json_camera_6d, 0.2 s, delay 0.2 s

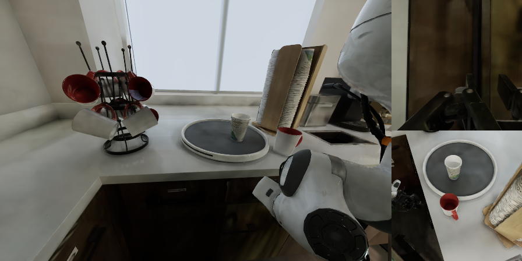R 290 259 487, 28 33 90, 5 93 -35, 31. Camera 326, 3 -91 -41
{"arm": {"position": [0.290, 0.259, 0.487], "rotation": [0.960, -0.141, -0.241, 0.049, 0.934, -0.354], "gripper": 0.031}}

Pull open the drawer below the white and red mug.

{"arm": {"position": [0.295, 0.263, 0.501], "rotation": [0.960, -0.143, -0.241, 0.050, 0.933, -0.357], "gripper": 0.031}}
